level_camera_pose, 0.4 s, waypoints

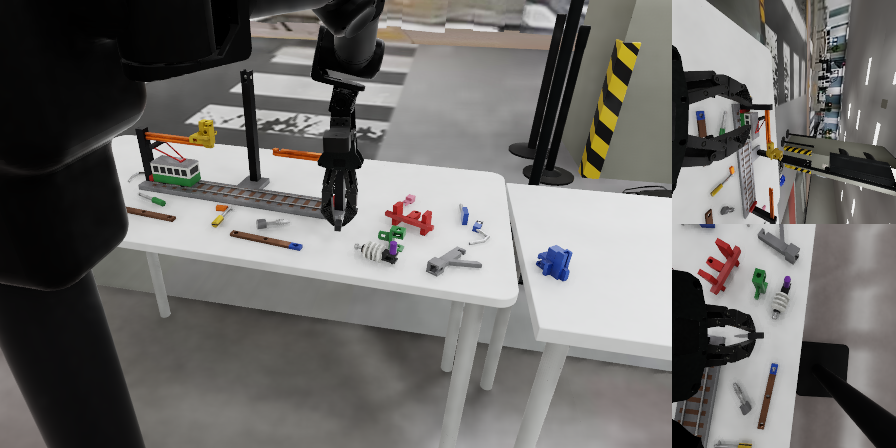R 10 507 893, -2 99 -17, -99 0 14, 13. L -552 356 1007, 44 26 86, 89 0 -46, 36. Camera 559, 0 50 86, 100 -1 0
R502627473498599483401500514013 L362589502544526586589500454036

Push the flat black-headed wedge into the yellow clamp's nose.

R502624474497599483401499515000
